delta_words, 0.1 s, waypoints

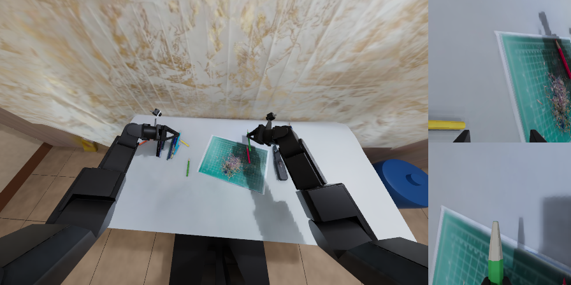R 166 513 333, -59 68 44, 75 66 -2, 6. L -183 500 332, 84 49 21, 53 -74 -41, 35. Base. Camera 594, 0 87 50, 100 0 0

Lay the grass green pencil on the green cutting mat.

R right 11 down 4 near 5 tipright 6 close 6 L left 25 down 6 near 2 tipaway 3 cw 3 tipleft 6 open 1 B500500500
